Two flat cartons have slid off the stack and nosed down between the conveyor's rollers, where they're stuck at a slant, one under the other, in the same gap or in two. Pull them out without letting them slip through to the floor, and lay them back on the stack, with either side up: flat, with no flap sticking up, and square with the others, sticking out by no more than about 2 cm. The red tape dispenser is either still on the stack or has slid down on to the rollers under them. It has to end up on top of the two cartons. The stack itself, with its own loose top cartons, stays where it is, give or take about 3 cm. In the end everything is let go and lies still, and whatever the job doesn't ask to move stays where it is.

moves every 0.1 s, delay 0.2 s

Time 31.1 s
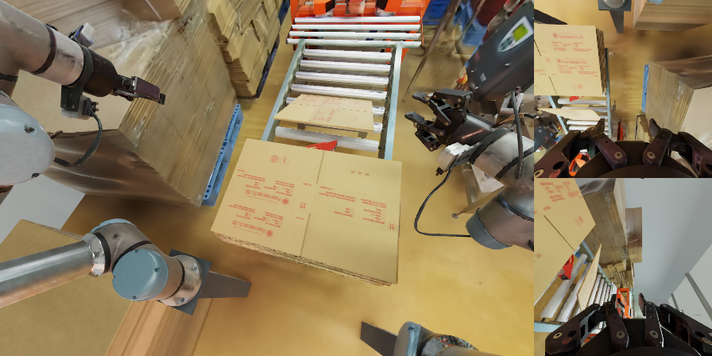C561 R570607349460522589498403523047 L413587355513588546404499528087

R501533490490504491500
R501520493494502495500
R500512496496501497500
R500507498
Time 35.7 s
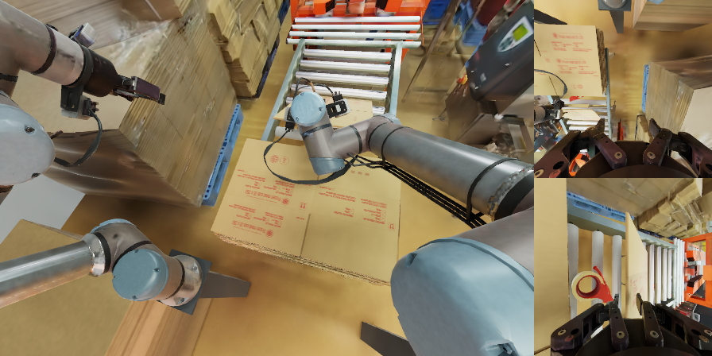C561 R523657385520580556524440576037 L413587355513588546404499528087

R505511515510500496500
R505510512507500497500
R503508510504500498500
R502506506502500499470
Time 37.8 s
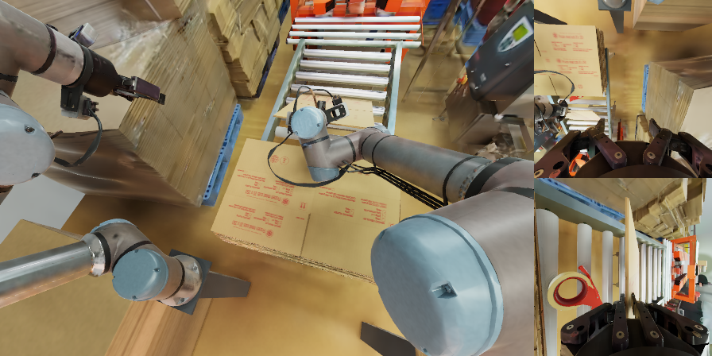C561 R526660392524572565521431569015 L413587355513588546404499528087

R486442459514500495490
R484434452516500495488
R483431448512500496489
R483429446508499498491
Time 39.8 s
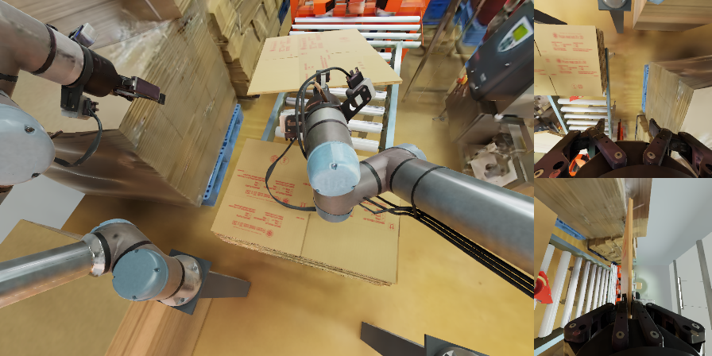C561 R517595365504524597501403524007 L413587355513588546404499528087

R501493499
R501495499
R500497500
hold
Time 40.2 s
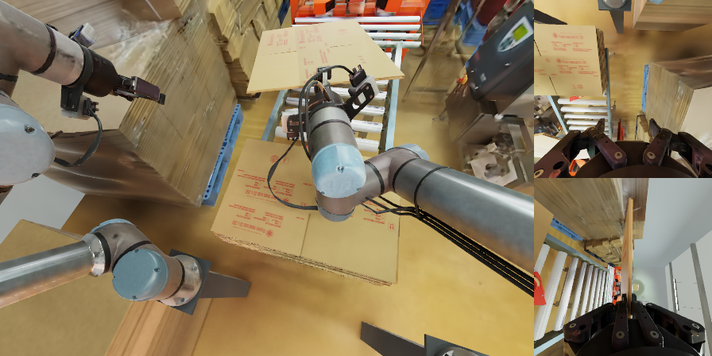C561 R517593365502521598500402521007 L413587355513588546404499528087

hold
hold
hold
hold
hold
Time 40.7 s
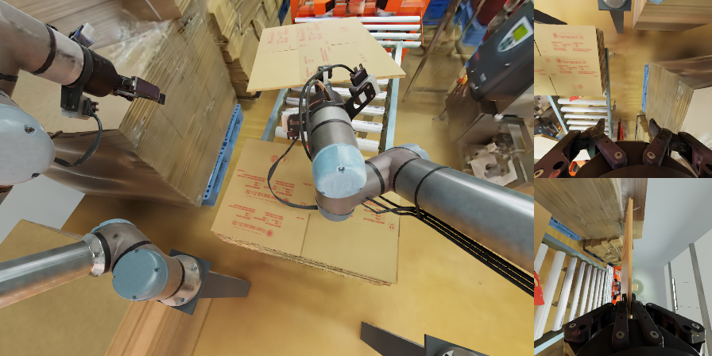C561 R517592365503521598500402521007 L413587355513588546404499528087

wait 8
R501500500
R502502502500499501493
R503505505500497501493
R504509509500496502493
R505514513500494502493
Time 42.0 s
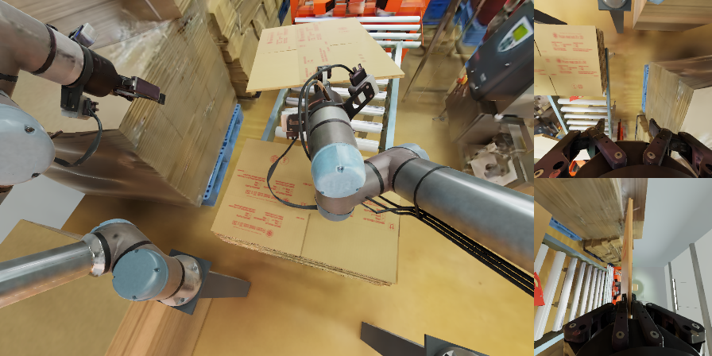C561 R517593365502521598501402521007 L413587355513588546404499528087

R507518516500492503493
R509522519501490503493
R511524520501489504493
R514527521501487505493
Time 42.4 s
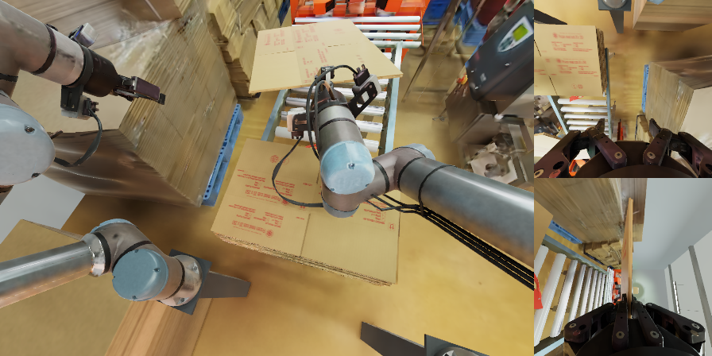C561 R518595368497521598501402521007 L413587355513588546404499528087

R516529520501486505493
R519530518502484505493
R521531515502483505493
R523531511503482505493
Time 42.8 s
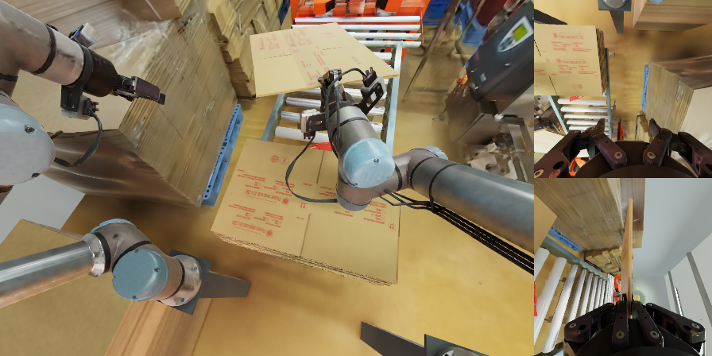C561 R521601373486520597503402520007 L413587355513588546404499528087

R525531506504481505493
R528531500504480505493
R530531493505479505493
R531531486505478504493
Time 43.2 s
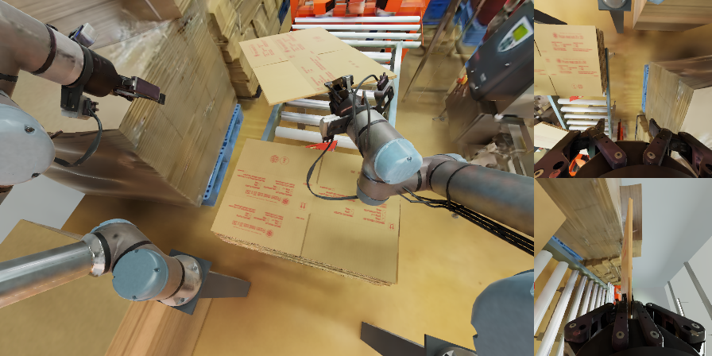C561 R526609376471516594505402519007 L413587355513588546404499528087

R532530478505477504493
R533530470506477503493
R533529462506477503493
R534529455506477502493
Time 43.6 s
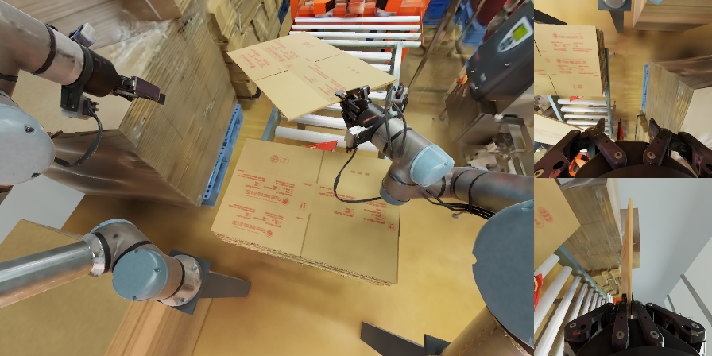C561 R533616374454511588505401515007 L413587355513588546404499528087

R533529448506476502493
R532529441506476501493
R531529435506477500493
R530529430506477500493
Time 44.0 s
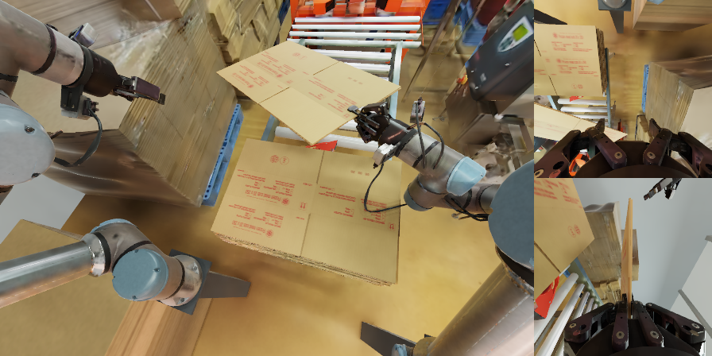C561 R541623364438506578505401511007 L413587355513588546404499528087

R528529427506478499493
R527528424506478499493
R525528423506479499493
R523527423505480498493
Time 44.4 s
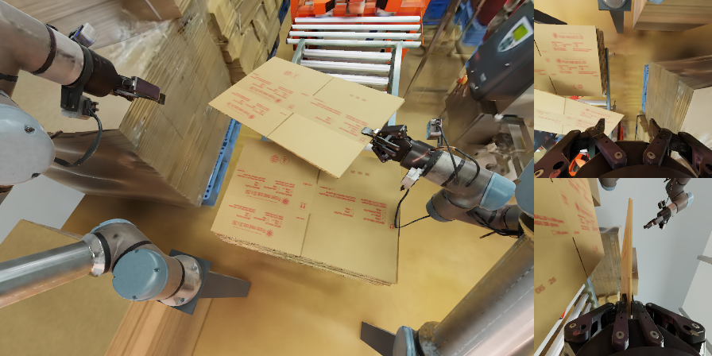C561 R549630348424502565503400507007 L413587355513588546404499528087

R520527423505481498493
R518526425504482498493
R516525428504483498493
R515523433503484498493
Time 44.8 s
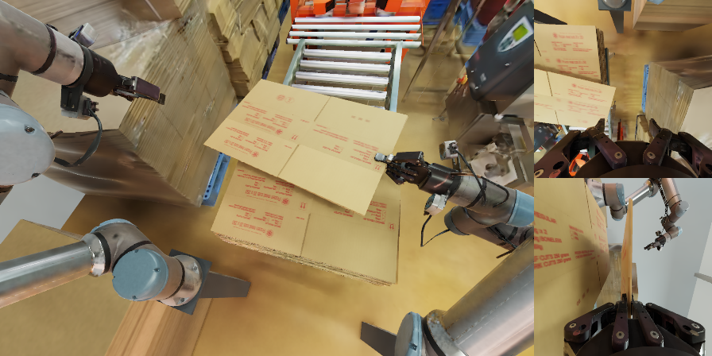C561 R554636330414500551501400502007 L413587355513588546404499528087

R513521438503485498493
R511519444502487498493
R509516451502489498493
R507514459501491498493
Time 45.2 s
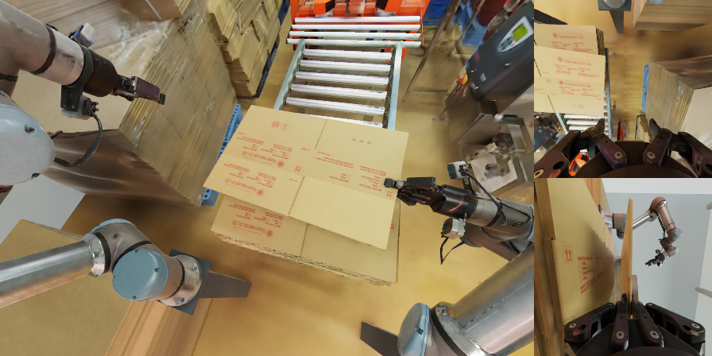C561 R558642314408500538499400499007 L413587355513588546404499528087

R506511467501493498493
R504508477501495499493
R503505485500497500493
R502502492
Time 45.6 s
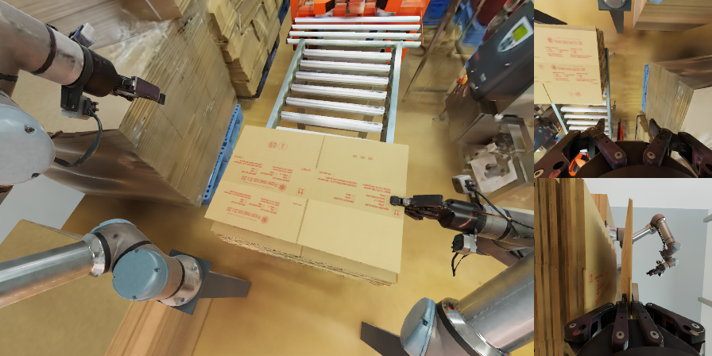C561 R560645303405502531497400498007 L413587355513588546404499528087

R501501496
R500500498
hold
hold
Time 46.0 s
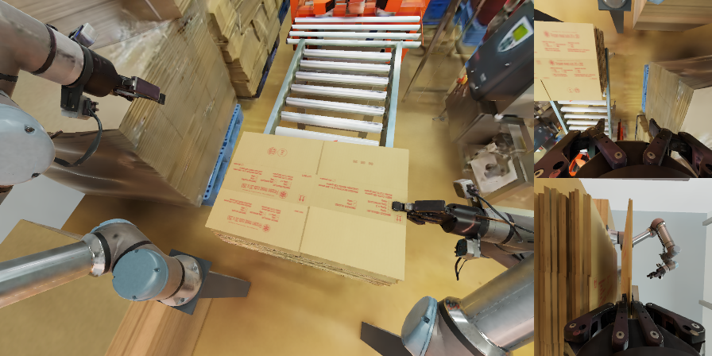C561 R561646301404502529497400497007 L413587355513588546404499528087

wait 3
R501506500500500498493
R502512500
R502512500
R502516499499500497493
R502518499499500496493
R502518499499500496493
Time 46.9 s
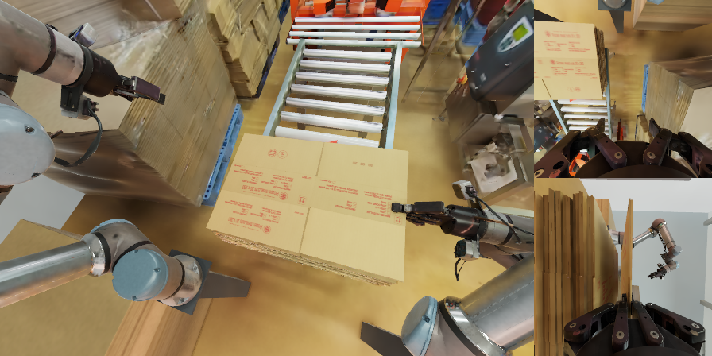C561 R561648300404503529497400498007 L413587355513588546404499528087

R502518499499500496493
R502514500497500490514
R501510500495500483508
R500507501493501477515
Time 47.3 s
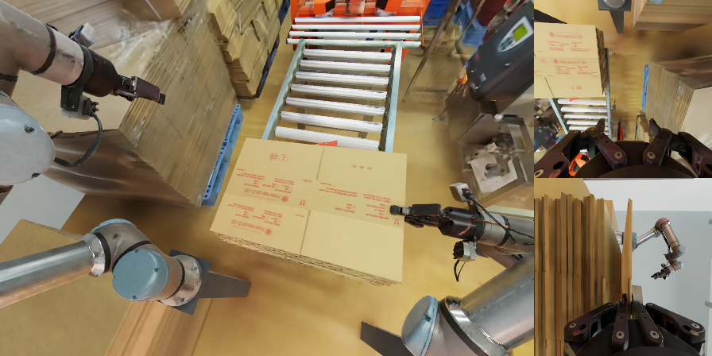C561 R561652300404506529493400499007 L413587355513588546404499528087

R499504501492501473515
R499502501492501471514
R499500502491501470513
R506499500494501476509
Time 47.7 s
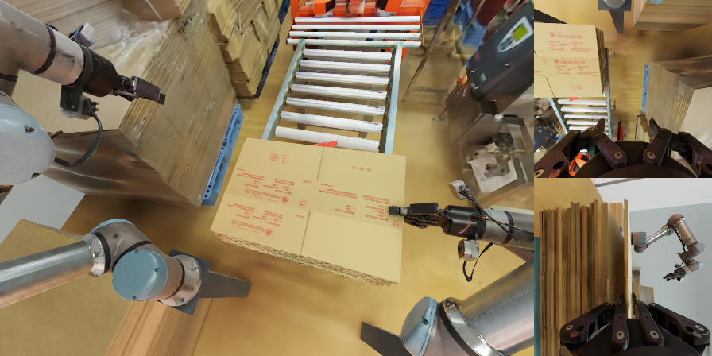C561 R561654300407523528477403504019 L413587355513588546404499528087

R512499498496501483507
R518499496498501490500
R516499497499501495500
R518499496
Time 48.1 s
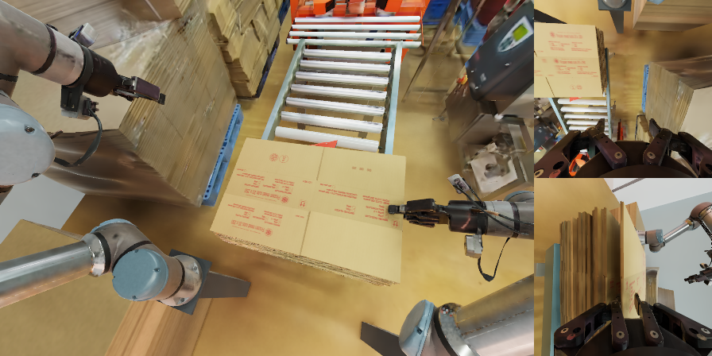C561 R562654300414543526458410510030 L413587355513588546404499528087

R519499495
R521499494
R522499494
R521493493
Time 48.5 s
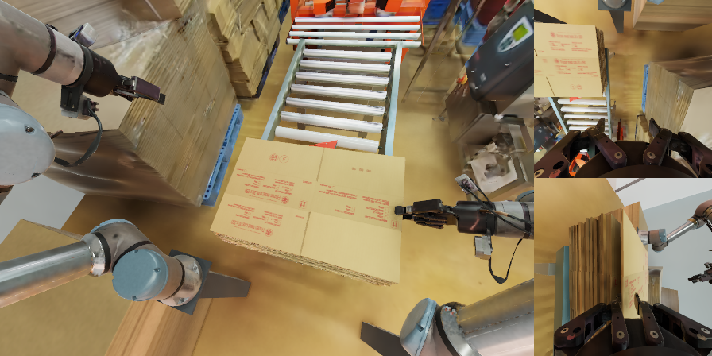C561 R566654299415545527456411511030 L413587355513588546404499528087

R521486494
R519474494500500500508
R518463495500500499508
R517456495501500499517
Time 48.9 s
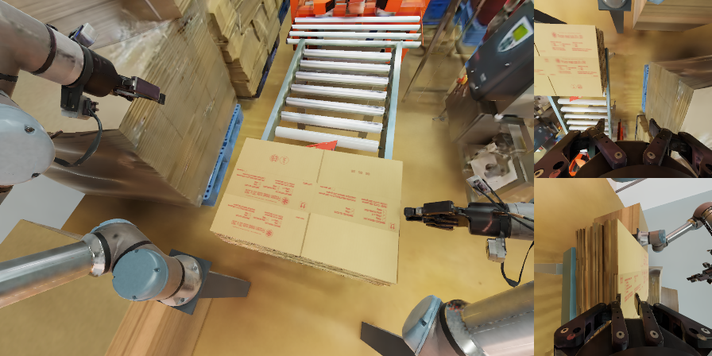C561 R571653297415545527456411511030 L413587355513588546404499528087

R516452495501500499517
R512462496501500499511
R508473498500500500509
R505484499
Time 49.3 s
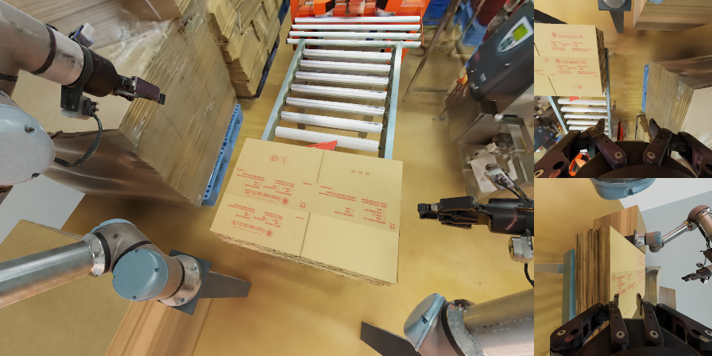C561 R575643296415546527456411511041 L413587355513588546404499528087

R503492500
R502496500
R501498500
hold
